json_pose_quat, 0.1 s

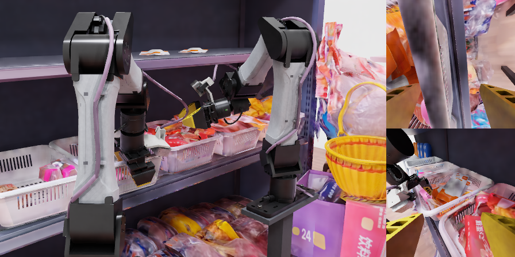R 324 -220 169, 53 82 -23, 84 -55 -2, 80. L 298 -16 62, 30 -14 -94, -94 13 -32, 84. Camera -482 489 412, 71 -66 -25, -68 -73 0
{"right": {"position": [0.324, -0.220, 0.169], "rotation": [0.300, -0.693, -0.369, -0.542], "gripper": 0.080}, "left": {"position": [0.298, -0.016, 0.062], "rotation": [0.068, -0.641, 0.749, -0.154], "gripper": 0.084}}

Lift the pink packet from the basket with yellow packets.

{"right": {"position": [0.323, -0.220, 0.169]}, "left": {"position": [0.301, -0.016, 0.075], "rotation": [0.043, -0.654, 0.726, -0.208], "gripper": 0.076}}
